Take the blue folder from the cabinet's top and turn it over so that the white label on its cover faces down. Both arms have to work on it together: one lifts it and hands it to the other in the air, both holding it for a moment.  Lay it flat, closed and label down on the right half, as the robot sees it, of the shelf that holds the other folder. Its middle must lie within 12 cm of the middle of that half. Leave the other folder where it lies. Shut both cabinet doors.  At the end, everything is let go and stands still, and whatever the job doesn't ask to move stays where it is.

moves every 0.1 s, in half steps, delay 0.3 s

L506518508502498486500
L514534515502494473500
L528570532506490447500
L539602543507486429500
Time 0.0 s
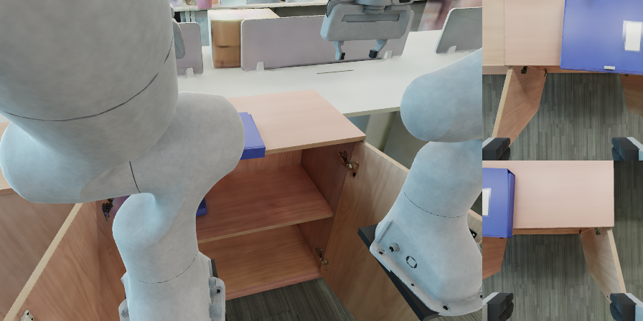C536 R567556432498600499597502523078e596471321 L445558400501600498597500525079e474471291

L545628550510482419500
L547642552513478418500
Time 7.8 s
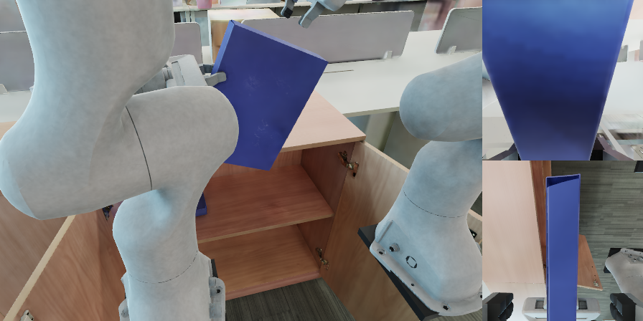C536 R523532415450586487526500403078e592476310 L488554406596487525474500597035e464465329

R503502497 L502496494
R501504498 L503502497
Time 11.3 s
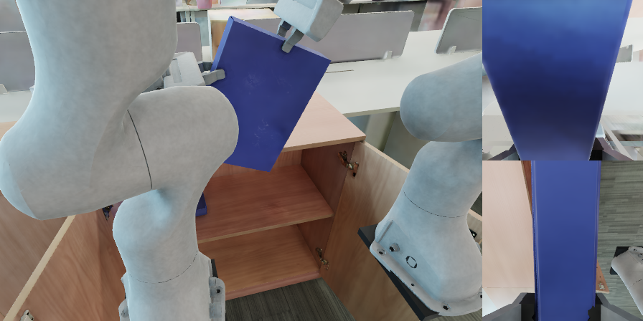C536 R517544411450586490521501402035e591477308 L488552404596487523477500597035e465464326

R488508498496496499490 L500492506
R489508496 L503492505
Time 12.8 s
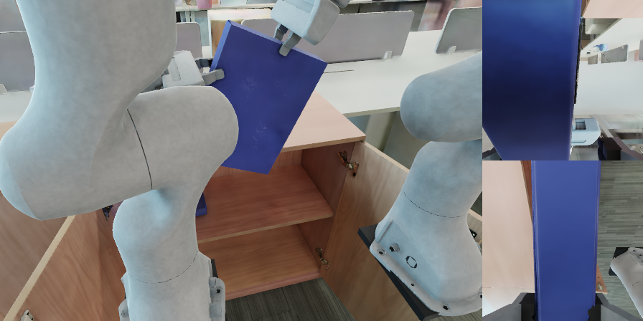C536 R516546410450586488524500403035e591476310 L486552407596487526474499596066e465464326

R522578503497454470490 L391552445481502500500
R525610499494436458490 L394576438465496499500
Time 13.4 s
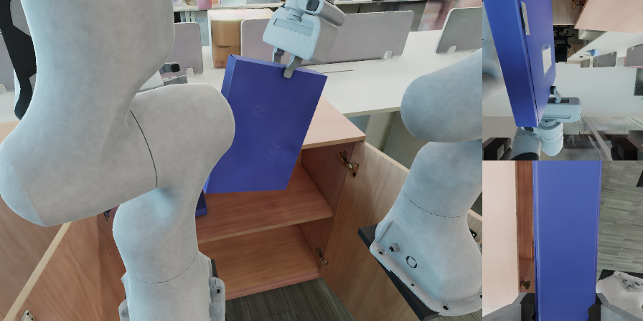C536 R518559407468592477544493410035e588471320 L465555403593490534467508594077e458465330

R516640509487416460490 L409598424441488503460
R517640507487416462490 L409596424441490503460
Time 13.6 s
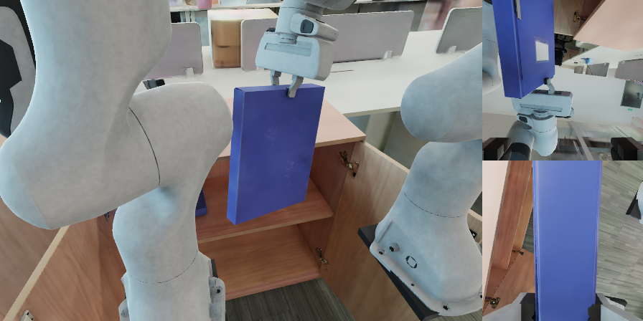C536 R520571405487594469560483421035e584467330 L457562400591494541461521590077e454466332

R519642506488416465490 L409596422441490501460
R522644505489416467490 L410596420441490501461
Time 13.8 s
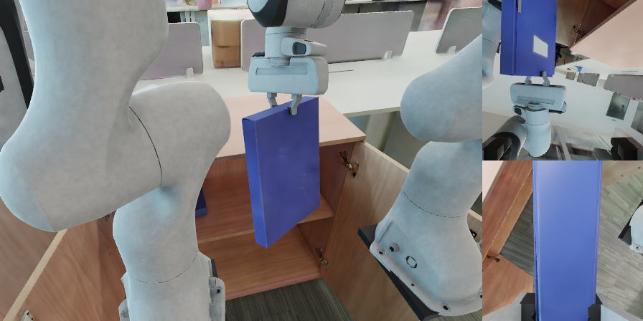C536 R522582404506594466572473437035e579465343 L449568397588500548455534583069e450467333

R521646507492416470490 L412598418439488500482
R521650507494418471490 L413598416439488500500
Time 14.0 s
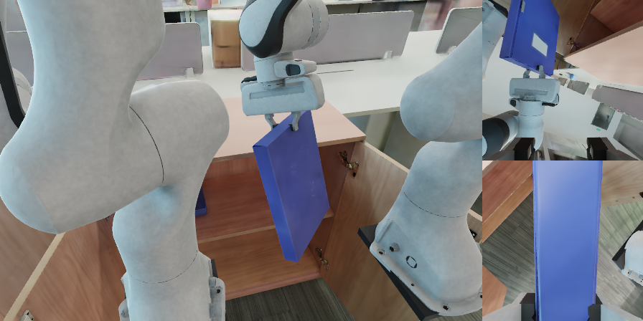C536 R524593403524591467581463455035e574466356 L441574393585507553450545574029e447467333

R519650512498418472490 L415596417439490500500
R519652520502416473490 L415594415441490501500
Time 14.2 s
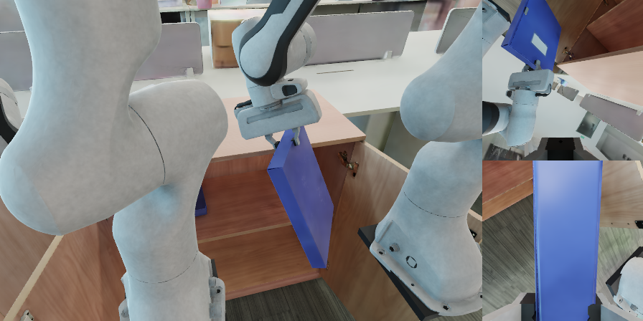C536 R526604402539588473586455477035e570468370 L433580390581515557446556563000e444468334

R519650539508416475490 L415594415442490499500
R518648558512416476490 L416594413440490498500
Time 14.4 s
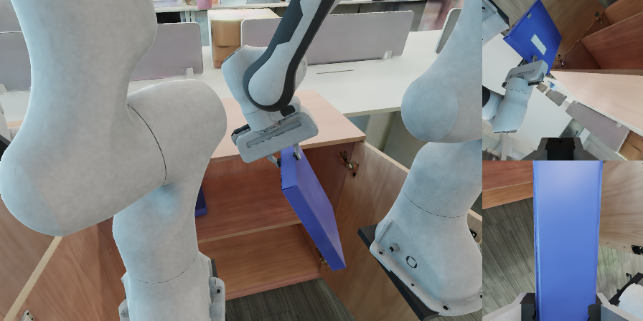C536 R529615401551584482586448498035e566474383 L425586386577523560442564550000e440470335

R513646586519416479490 L415594411440490498500
R509642607525416480490 L415594411439490500500
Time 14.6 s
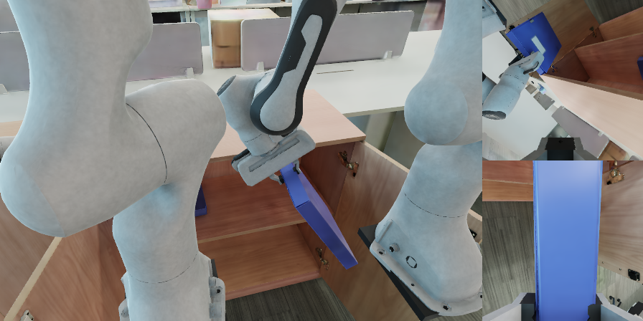C536 R531627400558581494580443518035e559481393 L417592382573532561439570536000e437471337

R503638631531416482490 L415592411439490500500
R499634644534416483490 L415592409439490500500
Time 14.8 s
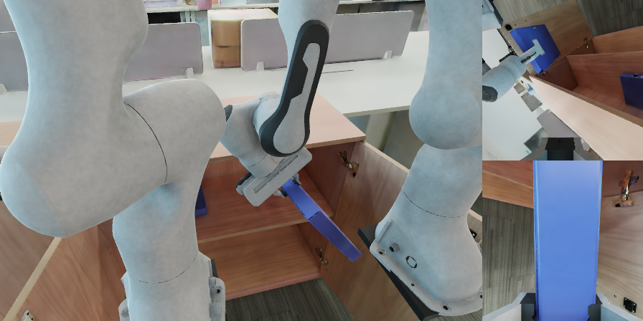C536 R533638402562578509571439535035e551490399 L410598378569540561437575521000e433473338

R499630652541418483490 L417592409439490500500
R496628656544420486490 L417592409437490499500
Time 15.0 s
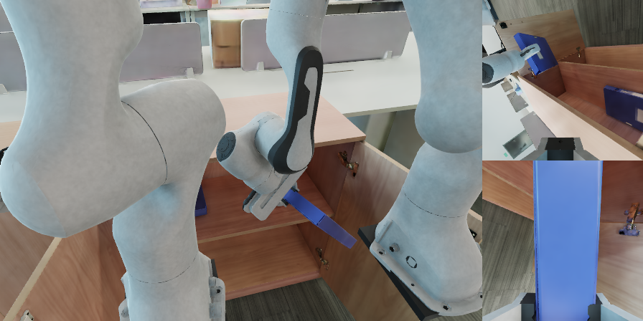C536 R534650407561575527559435548035e543500402 L402604374564549559436577506000e430475340

R498628654550420488490 L425602416442492499500
R496628654551420491490 L432612422446496500500
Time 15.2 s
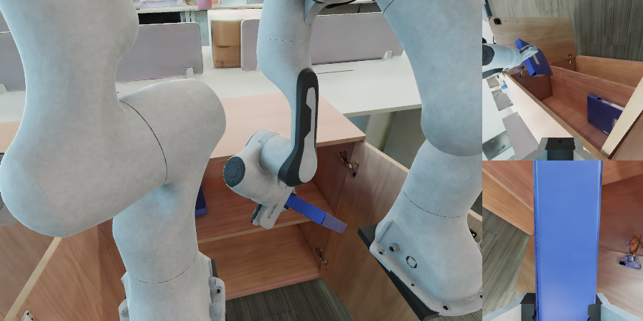C536 R535660415556570545544430555035e536510404 L394610370560557556436577490000e426478343

R498628650554418494490 L459622437459502498500
R497628646555418498490 L481628448470508497500
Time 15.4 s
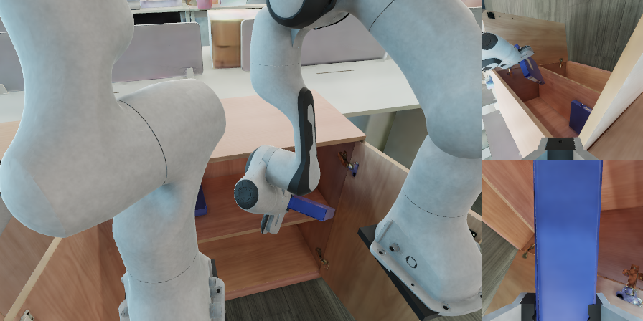C536 R537671424547564561530423557035e530521404 L387615365556564552438574475000e422481345

R495618632550424501490 L502618461480510498500
R490610620545430503490 L513606471488510498500
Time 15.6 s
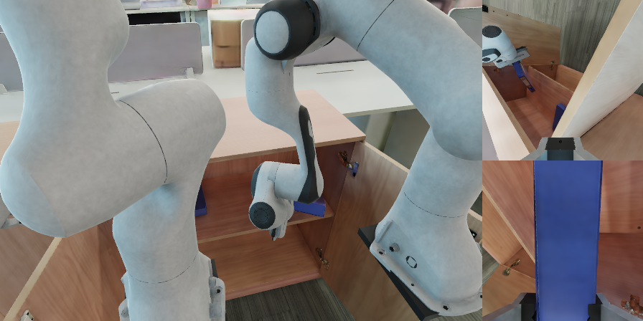C536 R539681433535555576515417554035e525534402 L381622362553570547439571464000e418486348

R479590600536446507490e537648501 L518578476492512500500e464552516
R469572587529460509490e550616515 L515554478496512501500
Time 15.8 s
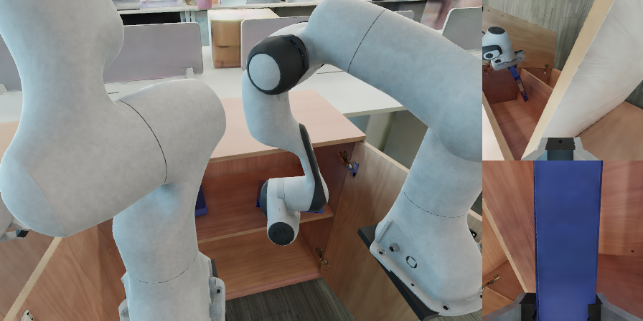C536 R541691442519546587503411546035e522549400 L379630359553573543440569459000e414492352

R465546571520476508490 L511530478499512502500
R466528563512486508490 L505514476501510503500
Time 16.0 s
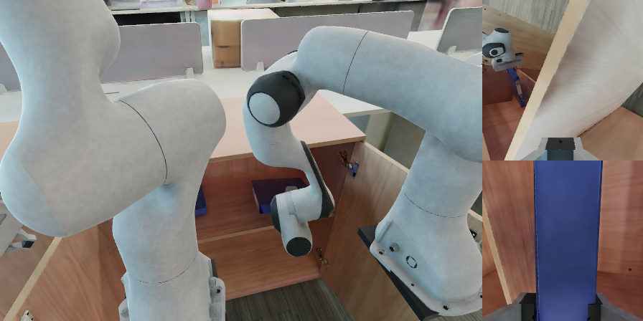C536 R544700448504538592495408538035e523562398 L379638359554573541441568456000e410497355

R466510550509490505490 L506506475501510503500
R466500542505492504490e525504529 L506504475501510503500
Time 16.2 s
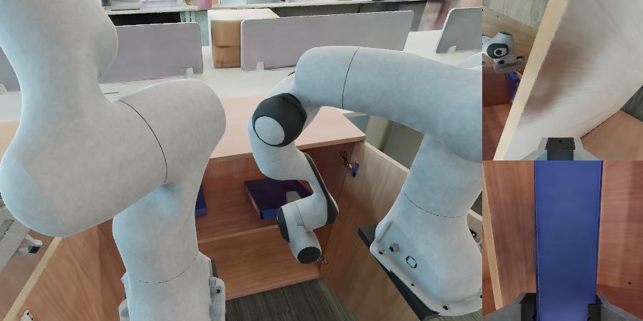C536 R544706451495532595492405532035e525572398 L380642359555574539441567455000e409500357

R470496537503492503490e521496527 L510506476501510503500
R473494533503494503490 L510506476501512503500
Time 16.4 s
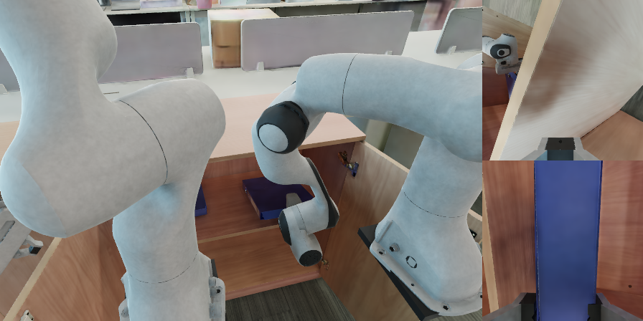C536 R544709453492529595493404529035e528576398 L380642359555574539441567455000e408500357

R473494532503496503490 L512504476501510503500
R472492529 L512504481500510500500
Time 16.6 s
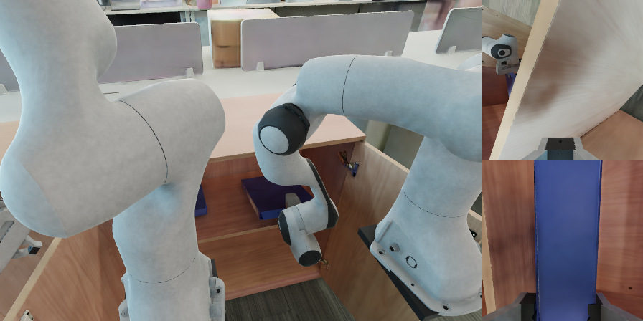C536 R543710454491529595493404528035e528577399 L380642359555574539441567455000e408500356

R475492526 L513502485498508499500
R485492521 L509500492
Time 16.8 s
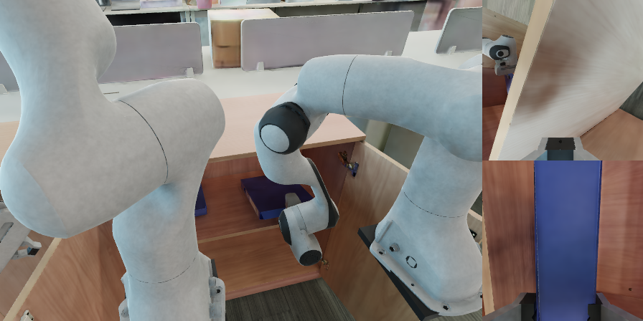C536 R543710455491528595492404528035e529577400 L379643358554574540440567457000e408501356

R494490513 L505498497
R500490508 L502496501
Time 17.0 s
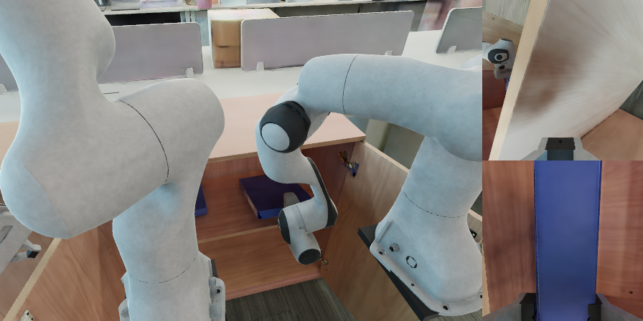C536 R541710456489528595493404528035e530577401 L380643357555574539439567458000e407501355

R501490503
R500490500
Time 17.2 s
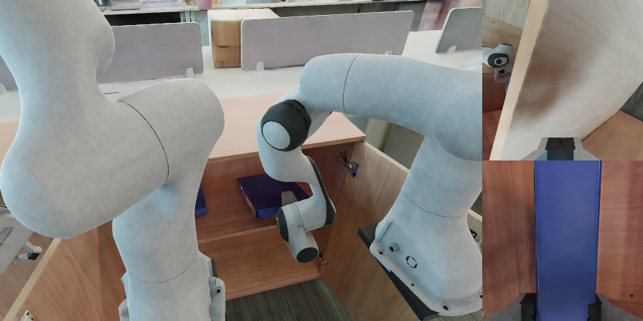C536 R540710457489528595493404527035e531577402 L381644356555574538438567459000e407501355

R500490500 L500496500
R500492500 L500496500
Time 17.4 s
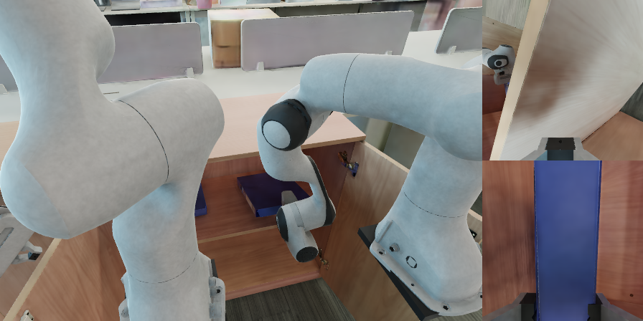C536 R539710458489528595493404527035e531577402 L381644356556574537438567459000e407501355

R500490500 L500496500
R500492500 L500496500
R500492500 L500496500
R501494498 L500496500
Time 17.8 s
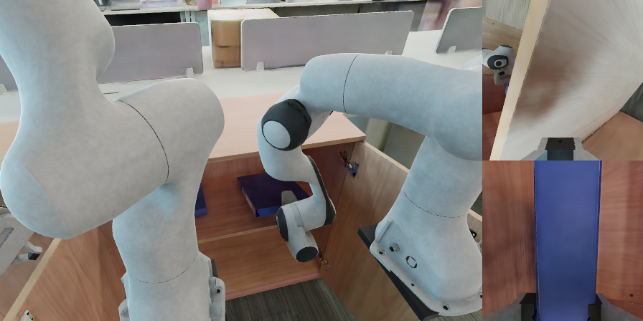C536 R539710458489528595493404527035e531577402 L381644356556574537438567459000e407501355

R501494498 L500496500
R503494499 L500496500
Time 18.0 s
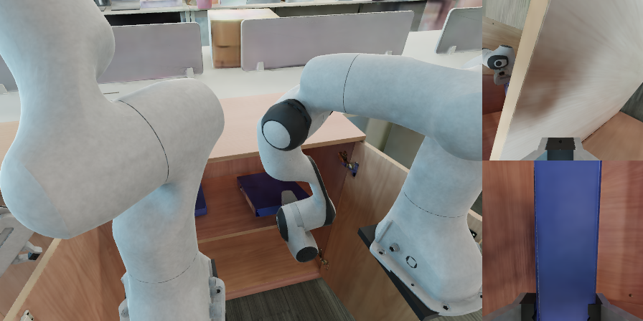C536 R539710458489527596493404527035e531577402 L381644356556574537438567459000e407501355

R503494499 L500496500
R503496499 L500496500
L500496500
L500496500
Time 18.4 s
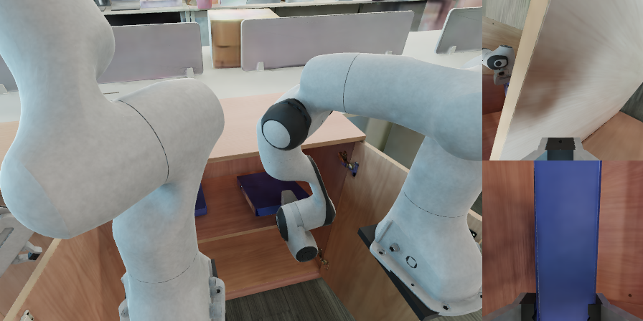C536 R539709458489527596493404526035e531576402 L381644356556574537438567459000e407501355

hold
hold
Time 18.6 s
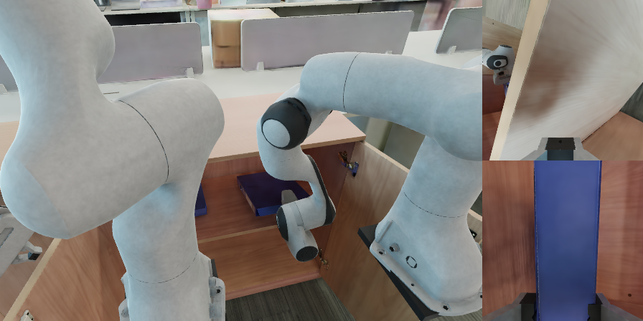C536 R539709458489527596493404527035e531576402 L381644356556574537438567459000e407501355

hold
hold
